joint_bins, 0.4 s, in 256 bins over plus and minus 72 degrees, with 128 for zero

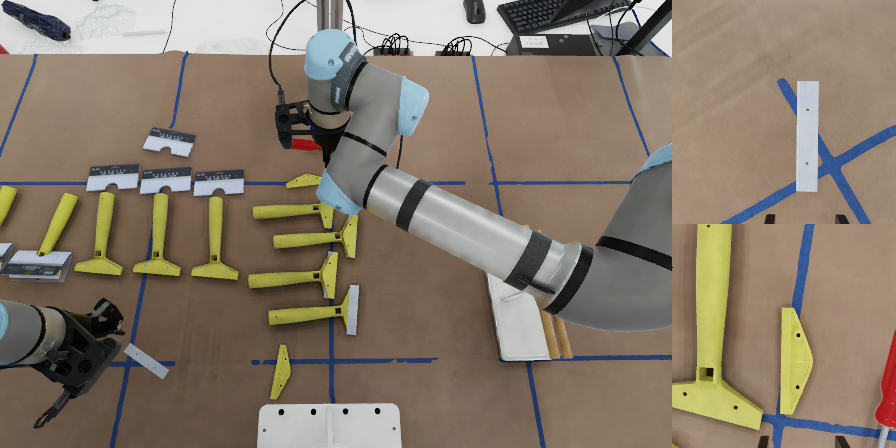R joints 40 -24 51 -79 116 -37, 614 -1 66, 0 0 -100, 99 13 0, 48. L joints -20 -76 -123 -118 -103 45, 239 408 65, 0 -1 -100, -85 52 0, 42. Camera 188 6 779, 36 -2 -93, -2 -100 2

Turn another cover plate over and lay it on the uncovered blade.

124 137 111 138 126 131 109 139 122 130 131 136 120 88
